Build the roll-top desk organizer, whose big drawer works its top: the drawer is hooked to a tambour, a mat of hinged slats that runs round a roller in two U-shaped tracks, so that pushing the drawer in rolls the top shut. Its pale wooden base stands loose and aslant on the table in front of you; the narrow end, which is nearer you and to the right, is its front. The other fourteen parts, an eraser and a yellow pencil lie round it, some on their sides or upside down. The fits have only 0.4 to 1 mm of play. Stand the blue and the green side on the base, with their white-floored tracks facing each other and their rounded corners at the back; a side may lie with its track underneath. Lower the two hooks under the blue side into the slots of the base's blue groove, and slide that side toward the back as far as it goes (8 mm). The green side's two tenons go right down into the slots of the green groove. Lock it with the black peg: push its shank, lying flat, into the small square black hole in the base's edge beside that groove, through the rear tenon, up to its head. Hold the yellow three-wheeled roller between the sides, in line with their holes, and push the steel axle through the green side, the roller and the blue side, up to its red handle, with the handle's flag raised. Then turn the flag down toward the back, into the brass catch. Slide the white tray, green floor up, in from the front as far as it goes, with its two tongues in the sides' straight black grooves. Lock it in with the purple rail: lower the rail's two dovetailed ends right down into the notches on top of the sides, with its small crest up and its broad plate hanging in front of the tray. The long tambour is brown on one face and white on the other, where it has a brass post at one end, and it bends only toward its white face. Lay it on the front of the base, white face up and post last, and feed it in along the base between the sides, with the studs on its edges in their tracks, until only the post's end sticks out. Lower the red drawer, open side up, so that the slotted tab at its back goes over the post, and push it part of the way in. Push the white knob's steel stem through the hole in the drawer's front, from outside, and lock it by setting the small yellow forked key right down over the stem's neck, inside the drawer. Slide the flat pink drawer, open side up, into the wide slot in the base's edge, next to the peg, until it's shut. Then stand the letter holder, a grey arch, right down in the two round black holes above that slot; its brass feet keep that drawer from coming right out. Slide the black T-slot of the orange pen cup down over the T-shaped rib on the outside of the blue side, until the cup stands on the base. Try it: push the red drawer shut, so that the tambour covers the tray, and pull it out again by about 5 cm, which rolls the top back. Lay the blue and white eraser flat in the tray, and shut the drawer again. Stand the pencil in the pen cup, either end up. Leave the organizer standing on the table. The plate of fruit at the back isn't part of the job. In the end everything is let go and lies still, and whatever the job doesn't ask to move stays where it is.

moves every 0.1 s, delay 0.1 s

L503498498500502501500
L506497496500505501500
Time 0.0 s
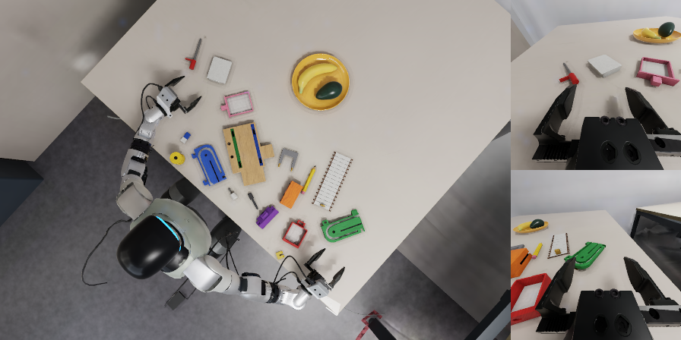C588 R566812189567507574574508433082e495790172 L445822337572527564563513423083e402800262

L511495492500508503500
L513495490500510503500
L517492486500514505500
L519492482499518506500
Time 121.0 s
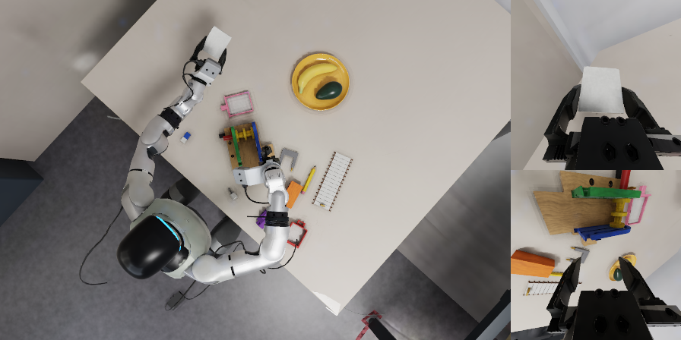C588 R507798274494592540483460590064e511757208 L468789363537508592577552464067e424778284

L508464488521507508490
L508464486521507508490
L509465483521507507490
L509466481521507507490
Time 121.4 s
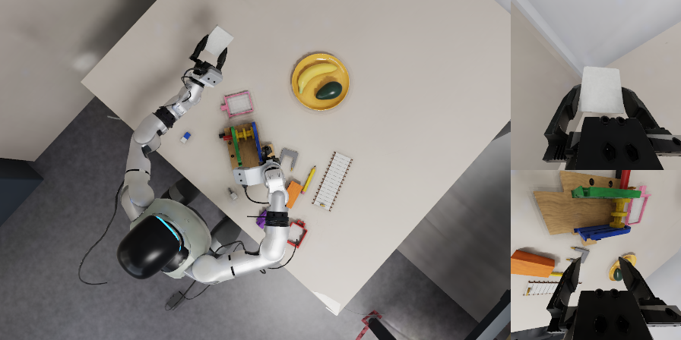C588 R507798274494592540483460590064e511757208 L471776358546489588566570474067e419776285

L509467478521507506490
L509468476522507506490
L509470473522507506490
L509471471521508506490
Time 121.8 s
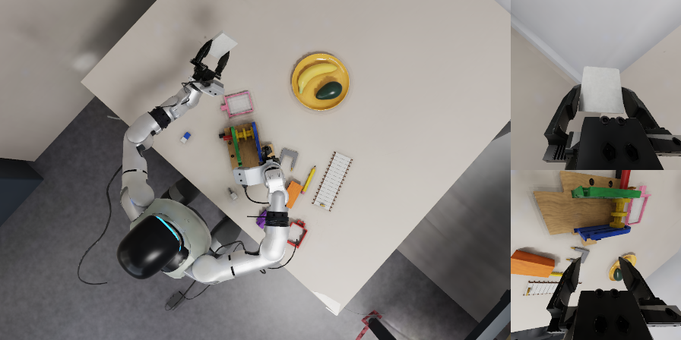C588 R507798274494592540483460590064e511757208 L474767350556473578557581487067e414773285

L508473469521508506490
L508474468521507506490
L508476466521507506490
L508477465521507506490
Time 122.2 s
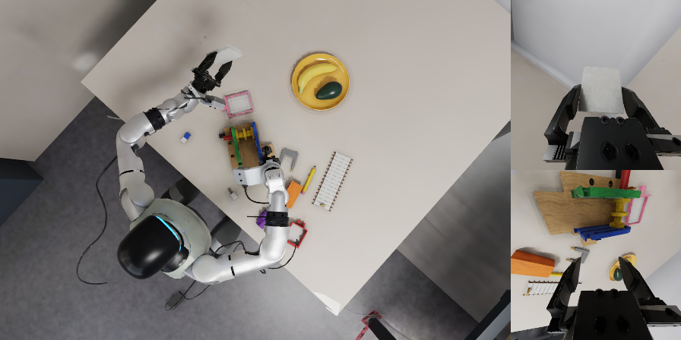C588 R507798274494592540483460590064e511757208 L478760338567462564549587502067e410771285

R500499499499501502500 L508478463521508505490e489497498
R499499499499501504500 L508480462521508505490e490498498
R498498497499503508507 L506479460522508504490
R496497496499503511507 L505477460523508504490
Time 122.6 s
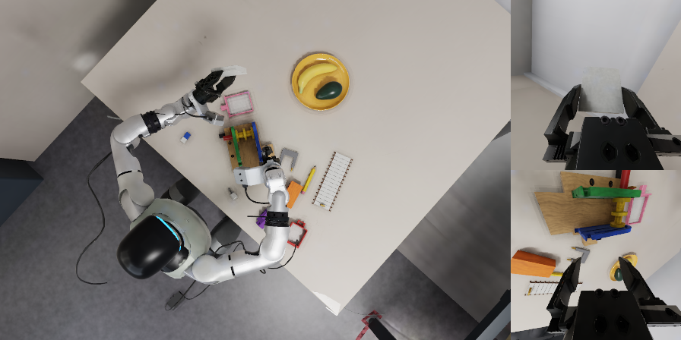C588 R507797274492592539486460591067e511757207 L482756325577456546541589517067e406769285

R494496494497505516510 L505482459522508504490
R494494492497506519507 L505488458521508504490
R493492490496507522510 L504489457521509504490
R492491488497507523507 L503491457521509504490
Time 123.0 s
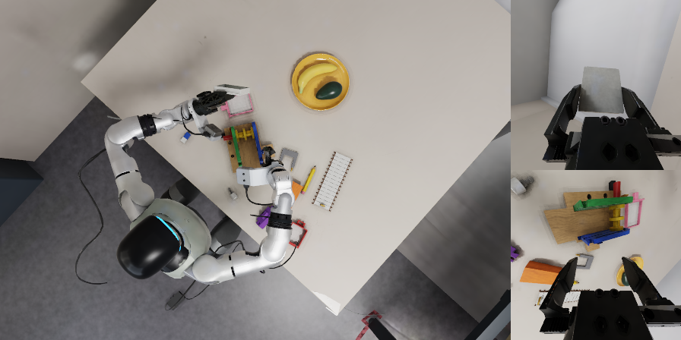C588 R506796271479591537498462592077e511758206 L484753312583453529538587532067e404767284

R492489487497507523500 L502494457521510504490
R493489486497507523500 L502495457521510504490
R492488486496507524500 L501498457522510504490
R492487485496507524500 L500499457522510504490
